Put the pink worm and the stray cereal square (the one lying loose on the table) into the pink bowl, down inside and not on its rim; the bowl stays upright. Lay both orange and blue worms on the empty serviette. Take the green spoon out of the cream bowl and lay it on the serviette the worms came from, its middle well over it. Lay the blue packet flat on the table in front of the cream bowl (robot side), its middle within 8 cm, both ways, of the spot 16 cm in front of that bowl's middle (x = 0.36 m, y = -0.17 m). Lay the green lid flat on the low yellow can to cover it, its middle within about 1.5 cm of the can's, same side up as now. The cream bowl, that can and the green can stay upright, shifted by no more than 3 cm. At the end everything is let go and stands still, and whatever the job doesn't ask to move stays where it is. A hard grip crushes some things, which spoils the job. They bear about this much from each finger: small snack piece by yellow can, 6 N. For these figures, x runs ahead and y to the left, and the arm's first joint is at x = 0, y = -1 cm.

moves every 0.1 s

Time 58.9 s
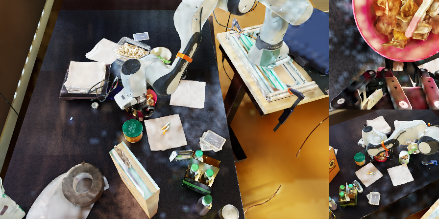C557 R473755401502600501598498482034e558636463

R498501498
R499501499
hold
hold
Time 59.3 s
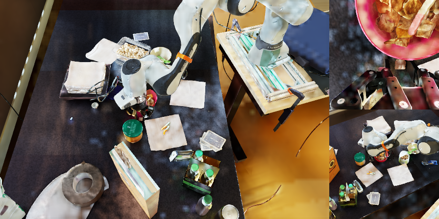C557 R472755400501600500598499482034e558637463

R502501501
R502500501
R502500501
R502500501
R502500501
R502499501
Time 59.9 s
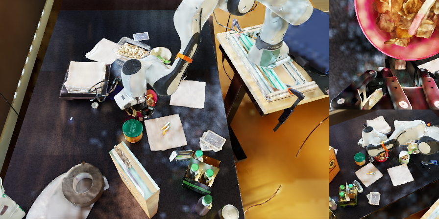C557 R472755400500600500598500482034e558637463

R502499501500499500482
R502499501500499500482
R502499501500500500485
R500498501500500500494
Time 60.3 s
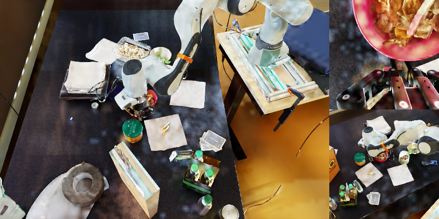C557 R472755400500600500598500483016e559636463

R500495501
R500495501
R500490501
R500484501
R500472501
R500462501
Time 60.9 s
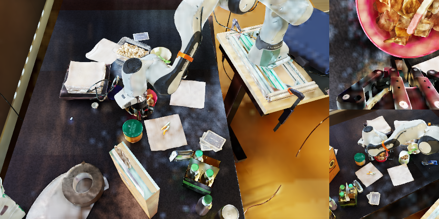C557 R472752400499600500599501483016e559635463

R502467502
R505476503
R507486502
R507494502500500497500
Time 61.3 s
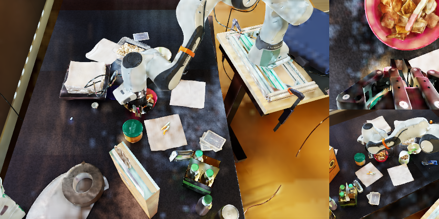C557 R471746400498600500599502483016e560631464

R506496502500500497500
R504496501500500497500
R503495500
R502494499
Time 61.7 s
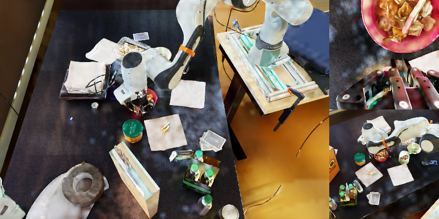C557 R472746401500600501599501483016e560630464

R501496498
R500498498
hold
R499501499
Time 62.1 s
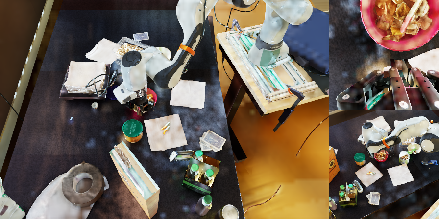C557 R473745401500600501598500483016e561630465

R499501499
R498501499
R498501499
R498501499
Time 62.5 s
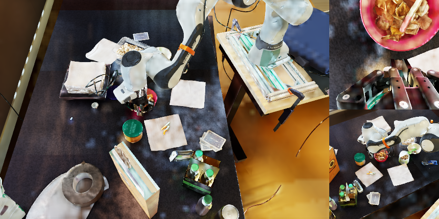C557 R473745401501600501599499483016e561630465

R498501499
R498501500
R498501500
R499502500
R499502499
R499490503
R499477506
R501468517
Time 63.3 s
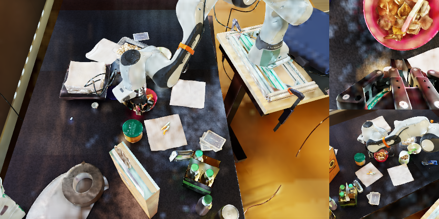C557 R472743401500600500599500483016e561629465

R503462527
R507466538
R512473546
R516487549
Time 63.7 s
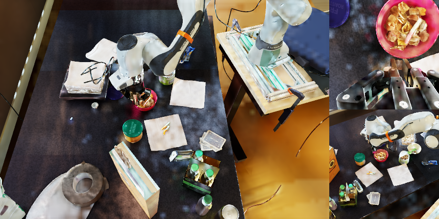C557 R470734411500600500599500483016e562623470

R518497546
R516501532
R514509522
R513512514
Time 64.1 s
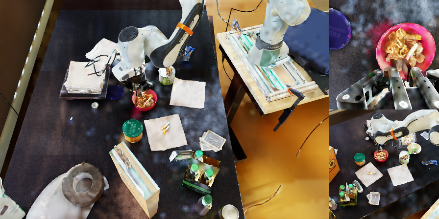C557 R472736421502600501598498483016e563619475

R511512510
R509512508
R506511506
R504510504
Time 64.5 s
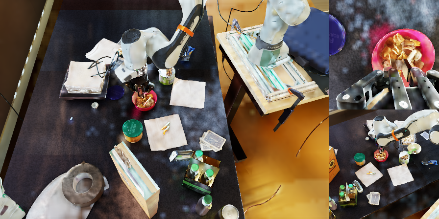C557 R474740423503600501598497483016e563619476

R502509503
R501510503
R501511502
R500511502
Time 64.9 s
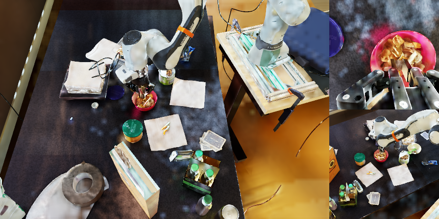C557 R474742423503600500598497483016e563619476

R500509502
R500508502
R500505502
R499503502
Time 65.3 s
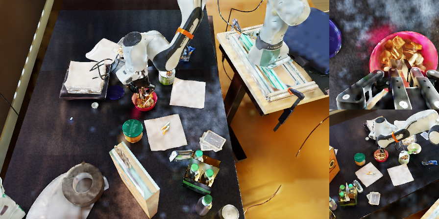C557 R474744423503600500598497482016e562620476

R499502502500500503500
R499502502500500503500
R499502502
R501502502
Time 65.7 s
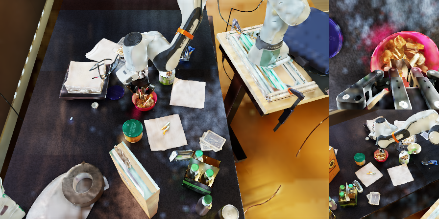C557 R474744423502600499598498482016e562620476

R502501502
R502499502
R501497502
R501496502
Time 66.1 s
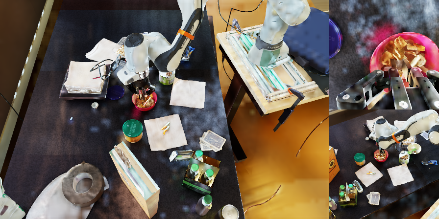C557 R474745423501600499599499483016e562620476

R501496501
R501497501
hold
hold
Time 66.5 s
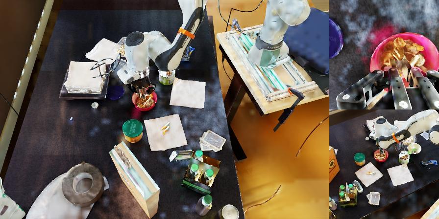C557 R474744423500600500599500483016e563619476

hold
hold
hold
hold
R500500499500500500525
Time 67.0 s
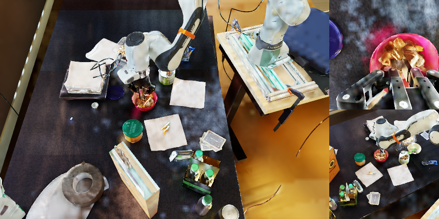C557 R474744424500600500598500482017e563619476

R500500499500500500525
R500488499500500500523
R500477499500501500514
R507470491500506500505
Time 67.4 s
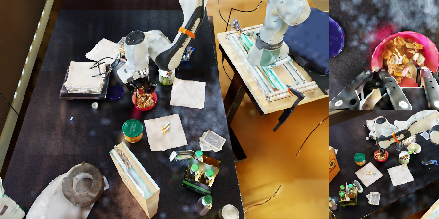C557 R474743423500600500598500482041e563619476

R515466482500510499500
R526474472500513498500
R533482465500515497500
R537491463499516497500
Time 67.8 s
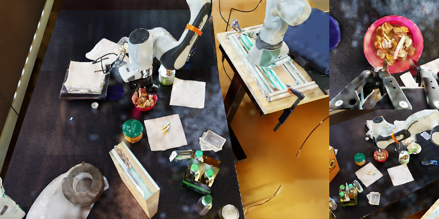C557 R478734415498600501595502470041e568614473

R536497463499516497500
R535501465499516497500
R532503466499516498500
R530504466499516499500
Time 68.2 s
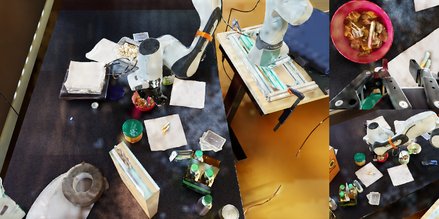C557 R488734404500600502589501455041e571612468

R527504467498515499500
R521503475498512499500
R517503479498511499500
R514502483498509499500
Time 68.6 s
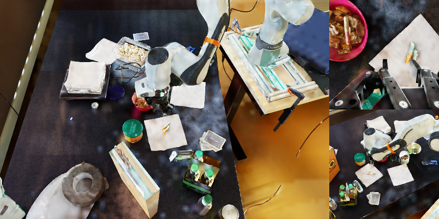C557 R494736396500600502584502446041e573612464

R512502484498508499500
R511502485498507499500
R510502487498506499500
R509502488497505499500
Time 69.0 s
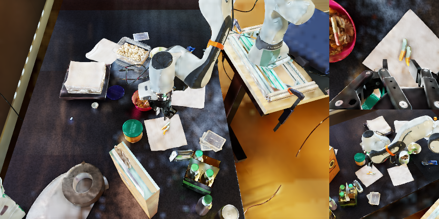C557 R497736392499600502580502440041e574612461

R508503489497505499500
R508503490498504499500
R508503490498504498500
R507502491498504498500
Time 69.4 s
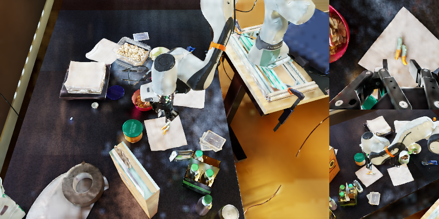C557 R499737390499600502578502437041e574612460

R505502493498503498500
R503502495498502499500
R502502496
R502502496
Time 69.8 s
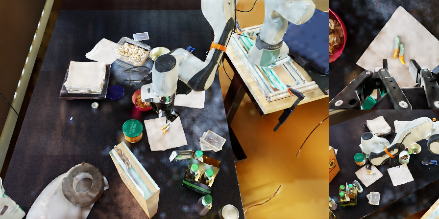C557 R500737389499600501576501436041e575612460

R502501497
R501501497
hold
hold
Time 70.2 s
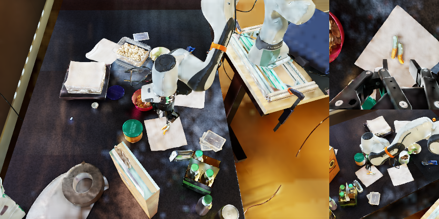C557 R500737388500600500576500435041e575612460

hold
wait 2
R502512500500498499500
R505522499500497499500
R506531498500497500500
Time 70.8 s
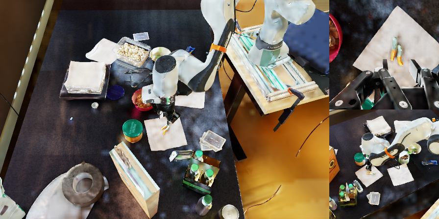C557 R501740388501600500577500436041e574613459

R505534497500497500500
R503527497
R500522498
R497517499
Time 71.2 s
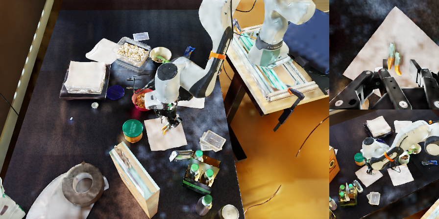C557 R503748388501600500578499437041e572616458

R496514500
R495510499
R495510499
R495510498
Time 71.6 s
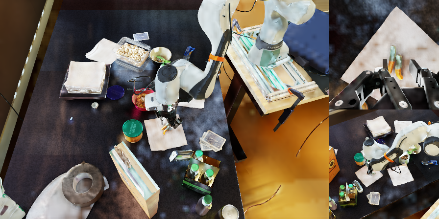C557 R504751388502600499578498437041e572617457

R495511498
R495511498
R494510498
R494508498
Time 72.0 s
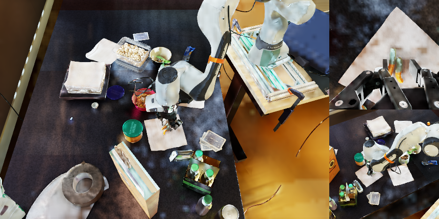C557 R504753388502600499578498437041e571618457

R493506498
R493505498
R493503497
R493503497
R493503497
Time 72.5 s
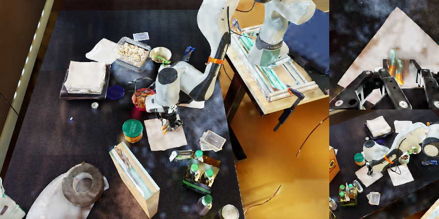C557 R504754388502600499578498437041e571619457

R493503497
R494503498
R496502498
R498501499
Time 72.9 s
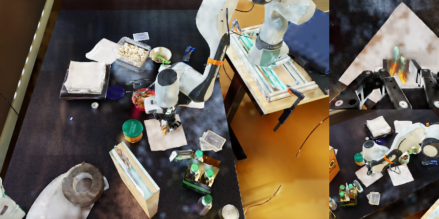C557 R502755387500600500579500439041e570620456

hold
hold
R502499501
R503499501
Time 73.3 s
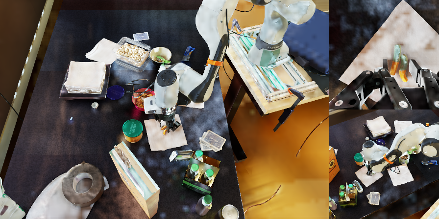C557 R502755387500600500579500438041e570621456

R503499501
R502499501
R502498501
R501498501
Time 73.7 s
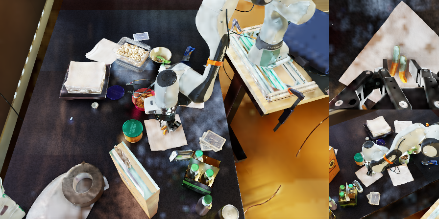C557 R502755387500600500578500438041e570621456

R501498500
R501498500
R501498501500499500460
R500498501500499500460
R500498501500500500461
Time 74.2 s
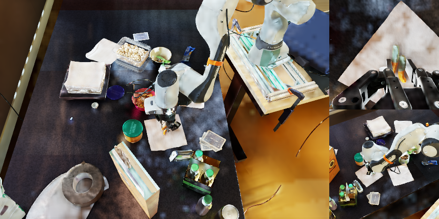C557 R502755387500600500578500438024e570621456

R500498501500500500471
R500499502500500500480
R500499502500500500481
R501488503500498500481
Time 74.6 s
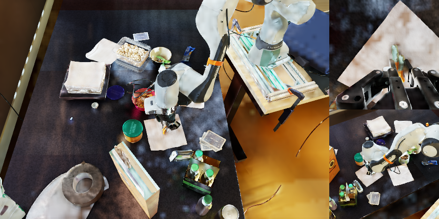C557 R502755387500600500578500438018e570620456

R502476505500497500481
R508470515500494500490
R515468526499492500490
R523474537500490499490
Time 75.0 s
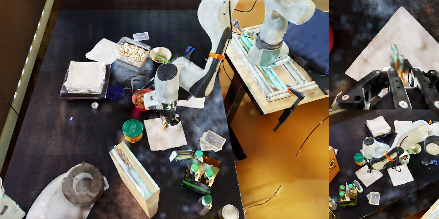C557 R503747390500600501581500441018e572615459

R527479544500489499490
R529485546499489500490
R530488545498489500490
R530491544498488501490
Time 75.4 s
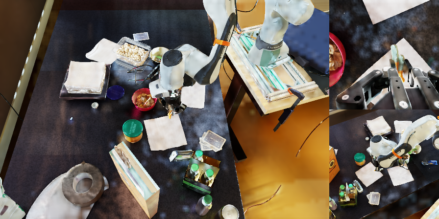C557 R509743403502600502586499449018e577606466

R529493544498488501490
R529494543498488502490
R528495542497489502490
R527497542497489502490
